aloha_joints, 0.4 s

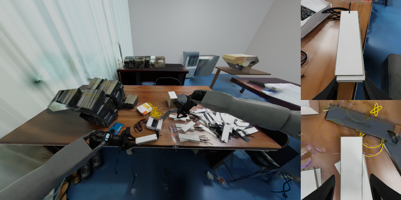R joints -85 -53 94 93 -46 -46 49, 633 -168 46, 8 42 -90, 94 -32 -6, 49. L joints 1 63 -20 -123 34 25 45, 431 153 15, 19 -82 -54, -98 -22 -1, 35. Torso joints -520. Base. Camera 154 60 534, 82 -1 -58, -1 -100 0
[0.025, 1.096, -0.341, -2.139, 0.595, 0.438, 0.792, 0.38, -1.477, -0.933, 1.641, 1.621, -0.798, -0.802, 0.850, 0.54, -0.520, 0.000, 0.000, 0.000]

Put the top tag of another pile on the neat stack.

[0.025, 1.096, -0.341, -2.139, 0.595, 0.438, 0.792, 0.30, -1.471, -0.933, 1.643, 1.618, -0.796, -0.795, 0.847, 0.55, -0.520, 0.000, 0.000, 0.000]
